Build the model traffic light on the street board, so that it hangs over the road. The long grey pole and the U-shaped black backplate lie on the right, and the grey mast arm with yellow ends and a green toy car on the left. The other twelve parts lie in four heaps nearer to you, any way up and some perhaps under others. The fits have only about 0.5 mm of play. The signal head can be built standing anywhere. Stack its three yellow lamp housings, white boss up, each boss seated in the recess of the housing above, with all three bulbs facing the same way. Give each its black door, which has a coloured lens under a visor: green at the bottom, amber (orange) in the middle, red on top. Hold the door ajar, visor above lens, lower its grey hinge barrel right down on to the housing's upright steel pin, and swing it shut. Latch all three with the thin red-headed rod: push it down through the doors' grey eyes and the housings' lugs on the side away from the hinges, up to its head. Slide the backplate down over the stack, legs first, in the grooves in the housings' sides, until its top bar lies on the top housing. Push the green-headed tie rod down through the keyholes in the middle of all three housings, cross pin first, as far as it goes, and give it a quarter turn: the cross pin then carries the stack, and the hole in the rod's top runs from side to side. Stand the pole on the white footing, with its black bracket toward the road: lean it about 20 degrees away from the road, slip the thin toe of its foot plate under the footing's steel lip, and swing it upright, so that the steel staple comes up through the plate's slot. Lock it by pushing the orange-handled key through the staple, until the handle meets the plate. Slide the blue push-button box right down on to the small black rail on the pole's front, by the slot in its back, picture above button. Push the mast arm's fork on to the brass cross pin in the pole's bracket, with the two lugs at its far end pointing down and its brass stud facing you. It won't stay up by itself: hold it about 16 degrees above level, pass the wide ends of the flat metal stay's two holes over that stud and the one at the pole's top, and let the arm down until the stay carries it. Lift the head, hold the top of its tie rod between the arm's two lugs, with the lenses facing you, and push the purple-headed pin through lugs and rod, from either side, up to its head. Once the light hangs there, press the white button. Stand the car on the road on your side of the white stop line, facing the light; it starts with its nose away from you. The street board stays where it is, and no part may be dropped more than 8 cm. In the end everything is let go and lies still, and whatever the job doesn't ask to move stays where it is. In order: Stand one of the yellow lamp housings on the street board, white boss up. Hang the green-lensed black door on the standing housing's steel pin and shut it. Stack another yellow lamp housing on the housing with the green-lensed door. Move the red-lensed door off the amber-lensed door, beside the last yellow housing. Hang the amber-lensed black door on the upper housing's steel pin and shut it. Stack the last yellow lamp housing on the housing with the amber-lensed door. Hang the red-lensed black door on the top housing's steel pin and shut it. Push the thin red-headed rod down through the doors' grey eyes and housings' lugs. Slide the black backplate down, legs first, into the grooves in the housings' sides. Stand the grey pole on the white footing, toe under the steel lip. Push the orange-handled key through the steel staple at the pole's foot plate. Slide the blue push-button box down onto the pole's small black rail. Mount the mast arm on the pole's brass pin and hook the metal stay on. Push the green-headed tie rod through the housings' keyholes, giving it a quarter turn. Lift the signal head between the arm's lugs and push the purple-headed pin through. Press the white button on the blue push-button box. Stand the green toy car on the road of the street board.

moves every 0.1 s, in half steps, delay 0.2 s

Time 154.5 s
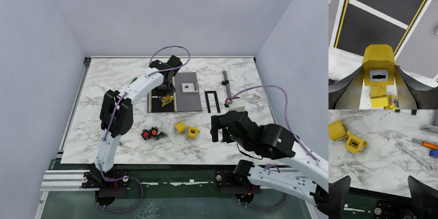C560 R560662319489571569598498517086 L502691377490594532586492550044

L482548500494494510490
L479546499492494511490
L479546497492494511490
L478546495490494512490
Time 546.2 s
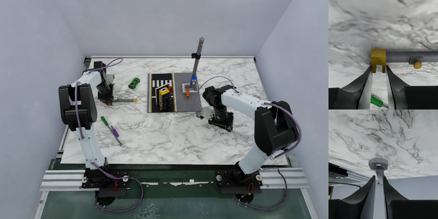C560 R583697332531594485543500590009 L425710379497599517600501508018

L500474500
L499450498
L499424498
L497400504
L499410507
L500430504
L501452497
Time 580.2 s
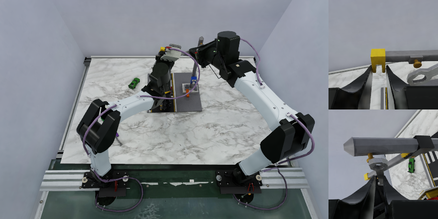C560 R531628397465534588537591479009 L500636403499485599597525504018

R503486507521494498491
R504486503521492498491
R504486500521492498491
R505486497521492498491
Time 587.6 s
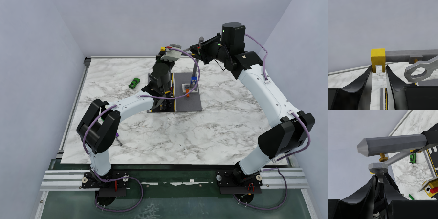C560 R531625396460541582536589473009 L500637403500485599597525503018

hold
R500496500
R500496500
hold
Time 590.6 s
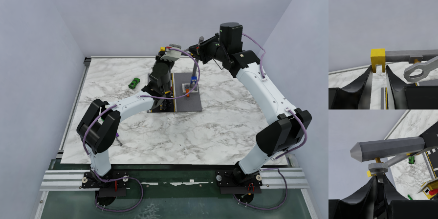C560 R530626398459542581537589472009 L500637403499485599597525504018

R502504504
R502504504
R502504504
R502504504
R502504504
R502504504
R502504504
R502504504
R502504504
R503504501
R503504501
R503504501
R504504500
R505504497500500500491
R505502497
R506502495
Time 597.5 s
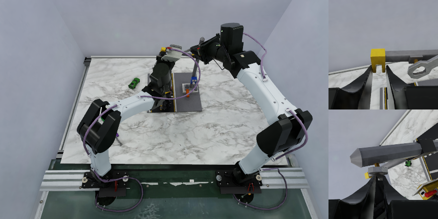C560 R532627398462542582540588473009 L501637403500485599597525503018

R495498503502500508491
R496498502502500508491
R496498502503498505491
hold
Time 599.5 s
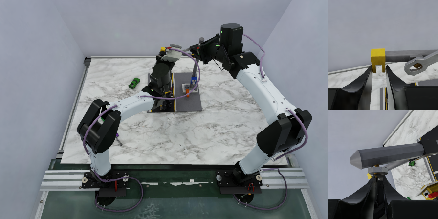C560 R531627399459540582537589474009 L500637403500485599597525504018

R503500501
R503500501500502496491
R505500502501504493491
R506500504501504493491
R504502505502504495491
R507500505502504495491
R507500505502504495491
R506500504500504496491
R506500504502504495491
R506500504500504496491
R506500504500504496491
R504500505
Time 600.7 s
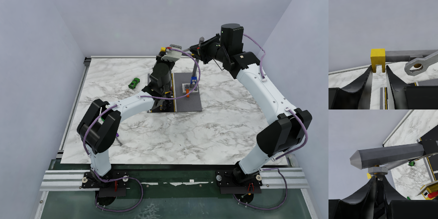C560 R532627399460540582537589474009 L501637403500485599597525504018

R504498503
R504500503
R502500504
R502500504
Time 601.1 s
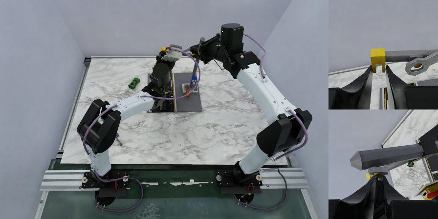C560 R532627398461541582538589474009 L501637403501485599597525503018

R502500504
R502500504
R502500504
R502500504
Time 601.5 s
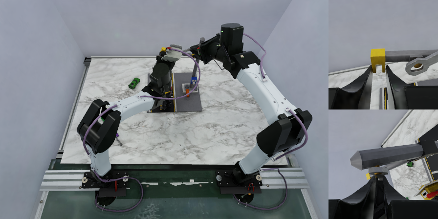C560 R532627398461541582538589473009 L501637403501485599597525503018

R502500504
hold
R500500500
R498500501504502498491
R499500503
R502500504506504499491
R502500504506502499491
R502500504506502499491
R502500504506502499491
R502500504506502499491
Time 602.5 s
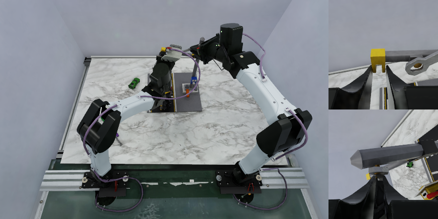C560 R532627398462541583538588473009 L501637403500485599597525503018

hold
hold
R500498496
R502498495
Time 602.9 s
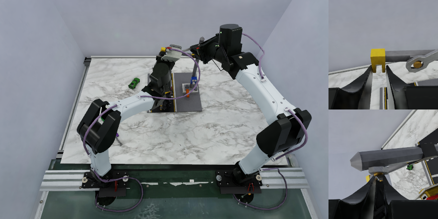C560 R532627399463539584539589476009 L501637403500486599597525503018

R500498496
R500498496
R500500496
R500500496
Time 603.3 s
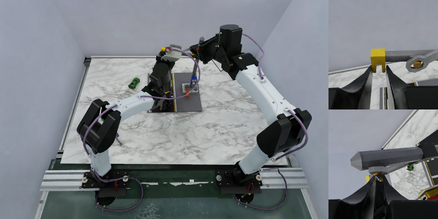C560 R532627399463539584539589476009 L501637403500486599597525503018

R500500496
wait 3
R500494500503498501491
R500490504510496502491
R498490505512494501491
R495488504514492502491
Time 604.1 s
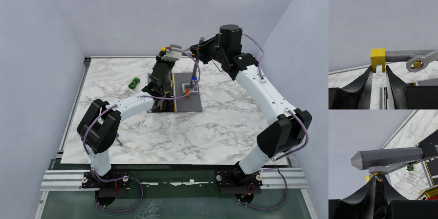C560 R532627399463538585539589476009 L501637403500486599597525503018

R493488503513490500491
R493488503514490502491
R493488503514490502491
R493488503514490502491
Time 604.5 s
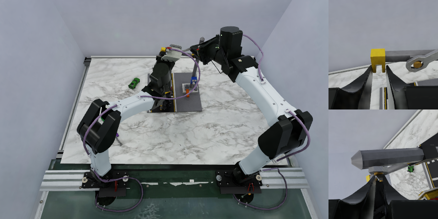C560 R532627399463535586539590480009 L501637403500486599597525503018

R493488503514488502491
R493488503514488502491
R493488503515488504491
R493488503515488504491
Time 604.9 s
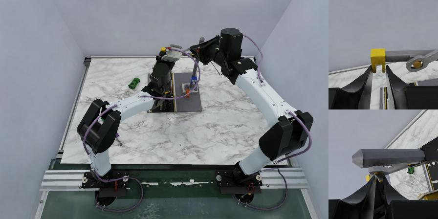C560 R532627399462532587540590485009 L501637403500486599597525504018

R493488503515488504491
R493488503515488504491
R493488503515488504491
R493488503515488504491
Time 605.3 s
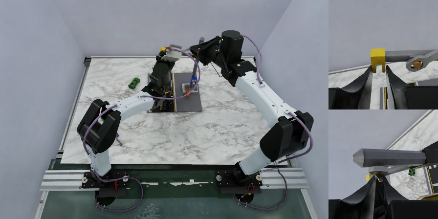C560 R532627399460527588540591490009 L501637403500486599597525504018

R493488503515488504491
R493488503515486504491
R495492503512488503491
R495496503510488502491
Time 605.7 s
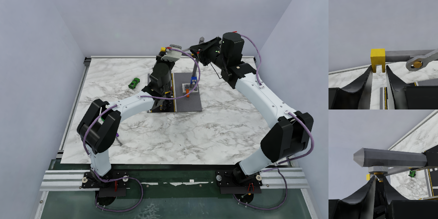C560 R532627399458523588540591495009 L501637403500486599597525504018

R496496502506490504491
R496496502505492502491
R496496502504492503491
R496498502504492503491
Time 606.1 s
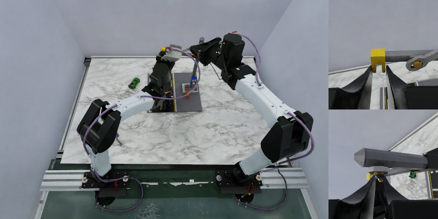C560 R532627399457521588540592498009 L500637403500485599597525504018

R496498502504492503491
R496498502504492503491
R496498502502494504491
R495498503
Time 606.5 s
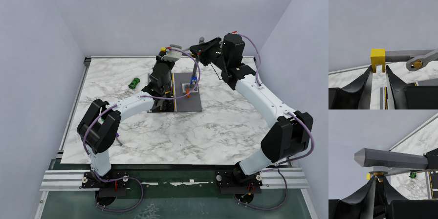C560 R532627399456520588540592499009 L501637403500485599597525504018

R495498503
R495498503
R495498503
R495498503
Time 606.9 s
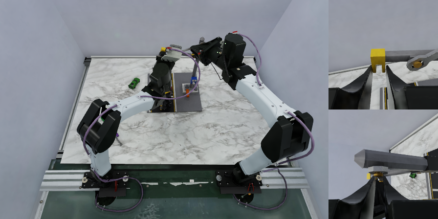C560 R532627399455520587540592500009 L501637403500485599597525503018

R495498503
R494498501
R494498501
R494498501
R496498502
R496496502
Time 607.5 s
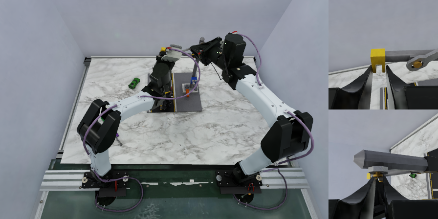C560 R532627400455519587539592500009 L501637403500485599597525503018

hold
R498496501
R498496501502500499491 L498504501500500496490
R496498500501500497491 L494510501501500493490
R496498500502500495491 L494516501501500488490
R498500501500500491491 L494522501501500484490
R498502501501500488491 L494528501499500480490
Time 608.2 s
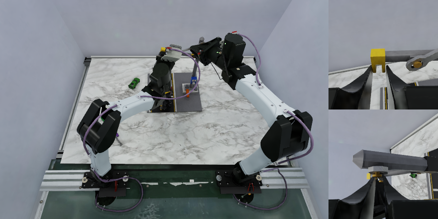C560 R532627400454519587539592500009 L500637403500485599597524504018

R498504501501502484491 L495530503500500478490
R498506501500502482491 L496534502499500476490
R498506501502502481491 L499536503500502473490
R498508501501502479491 L500538504499502471490
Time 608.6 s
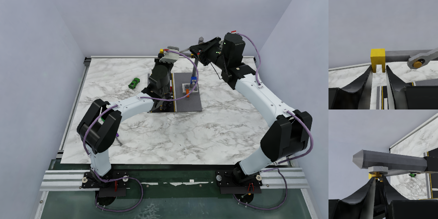C560 R531628399454520587541591500009 L499639403498485599598518504018

R496508502501502479491 L502538504501502470490
R499508503501502479491 L502536504500502473490
R501506502501502479491 L504536503501502475490
R503506501500502482491 L505532502501502475490
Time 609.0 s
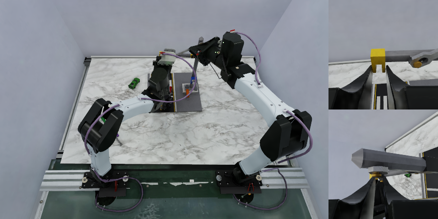C560 R531629400455523586547588501009 L499643403497485599600508504018

R503506501501504484491 L506532504500502478490
R505504502500504487491 L506526504500502482490
R505502502499504489491 L505520502500502487490
R505502502500504491491 L503516501501500488490
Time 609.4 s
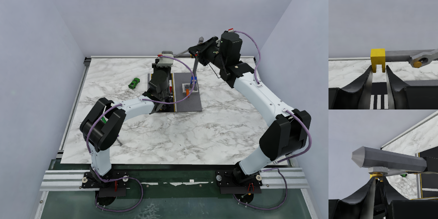C560 R530629400456524586551586502009 L499646403496485599600501504018

R504502500498504492491 L503516501500500491490
R505502502501504493491 L503514501500500491490
R505500502499504494491 L501514502500500491490
R505500502 L501510502501500493490
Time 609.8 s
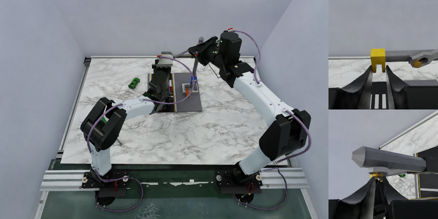C560 R530630400457526587553585501009 L500646403496485599600499504018

R505500502 L500508500
R505500502 L500506500
R505500502 L500506500
R505500502 L500506500
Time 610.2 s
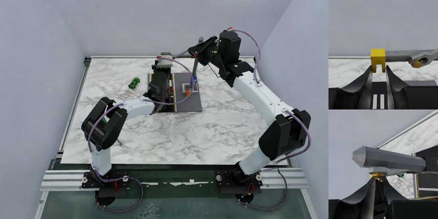C560 R530630399458527587554584500009 L500647403496484599600497504018

R505500502 L500506500
R504500500 L500506500
L500506500
L500506500
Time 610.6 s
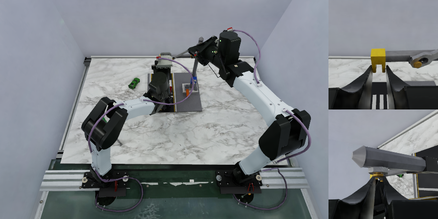C560 R530630399458527587554584500009 L500647403496484599600496504019

L500506500
L500506500
R502500499500500500516 L500504500498500501518
R500500500500500500516 L498500501500500500518
R499500498500498500515 L498500501501500502517
R490496494500494504500 L498490501
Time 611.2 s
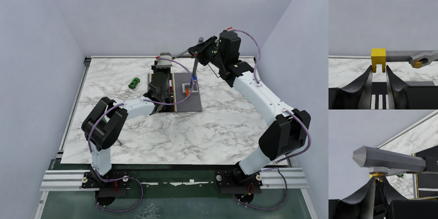C560 R531630400460527588556583500023 L500648403496485599600494503033

R493474468509486505500 L503472474506502504500
R498458441516478501500 L508464447508504503500
R499460411541460489500 L485470418501518506500
R499460389567444478500 L466452399499534507500
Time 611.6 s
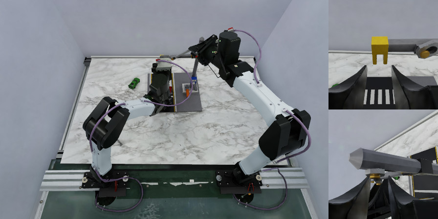C560 R531631399460528587557582500024 L499656401496490599600496504035

R499486385587434469540 L420452403484530508500
R497510388595432463540 L391468417470524512500
R493532390599434456540 L383504437456506519510
R494540387601436456523 L388550439440498527510
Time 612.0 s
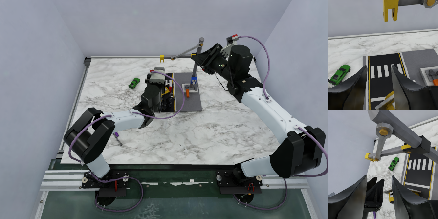C560 R535633383443512582564569534062 L489656386507500600600499493035

R498538385603440456518 L411570436431496527507
R499536385607444459508 L418574431426496522500
R501540388600450463500 L417554429427492513500
R501548393592454464500 L419528430428490504500
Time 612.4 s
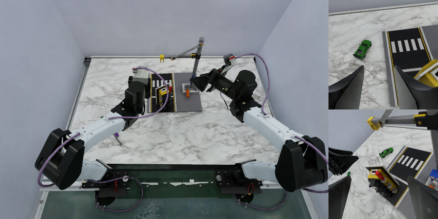C560 R537647369425498567562535570085 L473667377500532595600507497044

R505556413560466473500 L419514428427486496500
R508566434533476482500 L419516424421482489500
R505546455515484490500 L419520424421478483500
R500530469506488495500 L424528426419476479500
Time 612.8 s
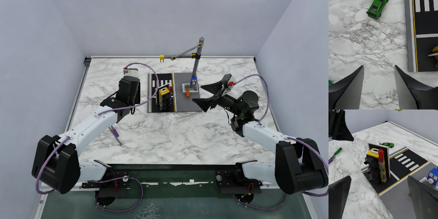C560 R539658358416491553553503585085 L459674369491564576600506506044

R496516478503490496500 L426534429419474475500
R495516480499490498500 L431528436423472469500
R495518480497490499500 L434520443428468466500
R495518480496490500500 L437516448431466463500
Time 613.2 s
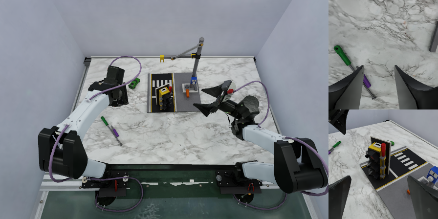C560 R540659357415491552552498585085 L444682361487590541597503526044

R497518484494492501500 L439514452434464461500
R499514489494496501500 L438514455438462459500
R500508496 L435518467449464460500
L433520481459464462500
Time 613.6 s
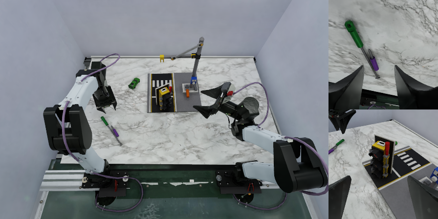C560 R539661355413491548549497587085 L431690356496600504587501550044

L453528490474478475500
L473534495488490484500
L496514497497502490500
L505496502505508491500
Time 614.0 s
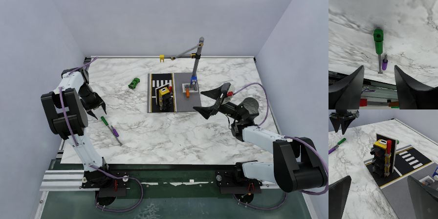C560 R539661354413492548548498588085 L419700353510598484574504567044

L507488505507510492500
L507486505508510494500
L506486504505510493500
L506484504506510495500
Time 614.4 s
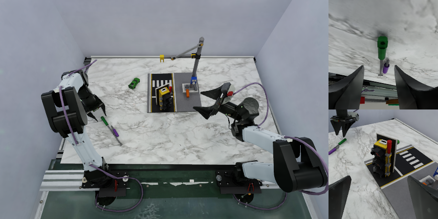C560 R539661354413492548548499588085 L420702353510598484574503568044

L504482505506510495500
L504484503505510496500
L501484502504508498500
L501484502
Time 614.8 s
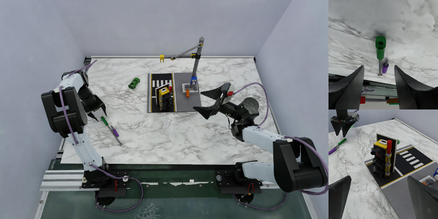C560 R539661354413492548548499588085 L421702353513598485575501566044

L500486504
L498488505
L497490504
L498494501
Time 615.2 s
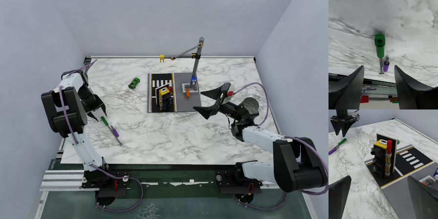C560 R539661354413492548548499588085 L420701353513598485577500564044

hold
hold
hold
hold
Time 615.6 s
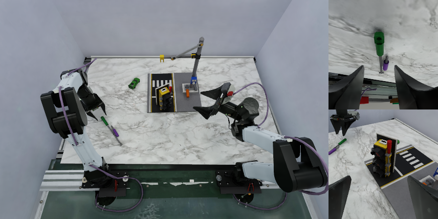C560 R539661354413492548548499588085 L420699353513598486577499564044

hold
L505528496498498501491
L512552492498498501491
L513566489498498501493
L514570489
L508554498
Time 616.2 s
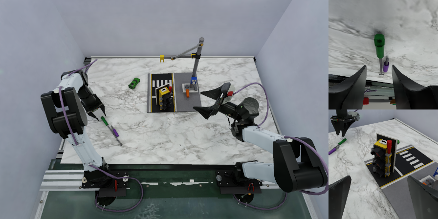C560 R539661354413492548548499588085 L421703352513598485577500564036

L505544502
L504536503
L504534498
L505530496
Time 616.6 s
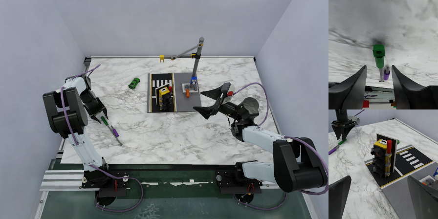C560 R539661354413492548548499588085 L422707352512598487577499564036

L505530493493498499500
L506528490493498499500
L506528490493498499500
L506528490493498499500
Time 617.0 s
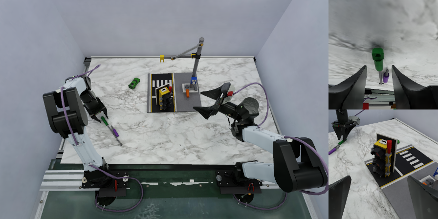C560 R539661354413492548548499588085 L422707353512599488577499564036

L506528490493498499500
L506526490493498499500
L504518494495498498500
L501508497
hold
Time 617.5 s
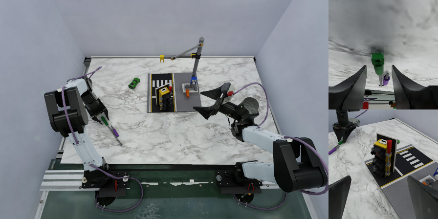C560 R539661354413492548548499588085 L422711351512598485577500564036

hold
hold
L499498503500498500464
L498498501500498500464
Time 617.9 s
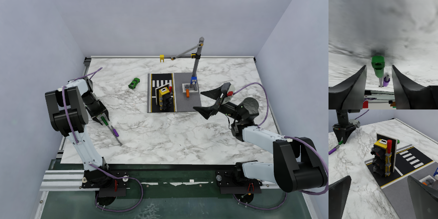C560 R539661354413492548548499588085 L423711351513598485577500564036

L499498503500500500477
L498498501500500500487
L501498502500500500487
L500498500500500500487
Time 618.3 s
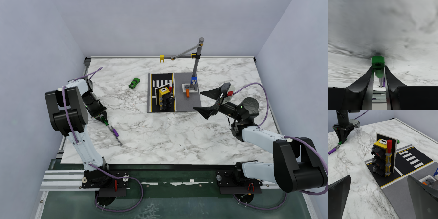C560 R539661354413492548548499588085 L423711351512598485576500565014

L500474500
L498450501
L498424501
L500404500
L502418495
L504438489
L505458487
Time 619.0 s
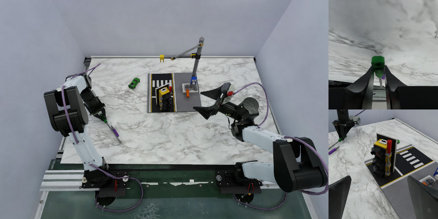C560 R539661354413492548548499588085 L422703353512598485576500565014

L504472489
L501474493
L500474496
L501476497
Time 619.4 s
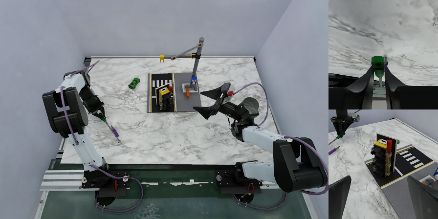C560 R539661354413492548548499588085 L423701352513598483576501565014

L500480500
L499488503
hold
L498504501
